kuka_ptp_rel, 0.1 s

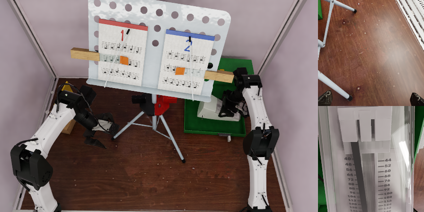R joints 3 145 150 -91 -19 109, 488 -319 115, 5 32 -95, -97 25 3, 75. L joints -19 108 104 -87 40 91, 294 186 206, -23 -60 -76, -94 34 1, 94. Camera -123 -12 1113, 53 0 -85, 1 -100 1

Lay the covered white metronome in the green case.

R: PTP_REL {A1 -0.10, A2 -1.21, A3 -4.00, A4 2.63, A5 0.10, A6 -0.02}
R: GRIP(33.8)
L: GRIP(94.6)
